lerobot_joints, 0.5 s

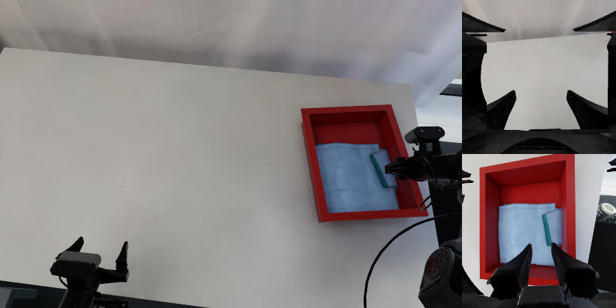R joints -24 119 -95 23 63 -43, 448 -417 138, 36 19 -92, 21 -97 -12, 37. L joints 2 3 0 -7 30 6, 164 306 134, 88 6 -48, 2 -100 -8, 100. Camera 76 -12 893, 43 5 -90, 11 -99 0
{"right_j1.pos": -24.3, "right_j2.pos": 118.8, "right_j3.pos": -94.5, "right_j4.pos": 22.5, "right_j5.pos": 62.9, "right_j6.pos": -42.9, "right_grip.pos": 37, "left_j1.pos": 2.2, "left_j2.pos": 3.2, "left_j3.pos": 0.0, "left_j4.pos": -7.4, "left_j5.pos": 30.4, "left_j6.pos": 5.8, "left_grip.pos": 100}

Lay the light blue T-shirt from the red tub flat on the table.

{"right_j1.pos": -25.6, "right_j2.pos": 124.1, "right_j3.pos": -99.4, "right_j4.pos": 23.8, "right_j5.pos": 65.5, "right_j6.pos": -45.5, "right_grip.pos": 36, "left_j1.pos": 2.2, "left_j2.pos": 3.2, "left_j3.pos": 0.0, "left_j4.pos": -7.4, "left_j5.pos": 30.4, "left_j6.pos": 5.8, "left_grip.pos": 100}
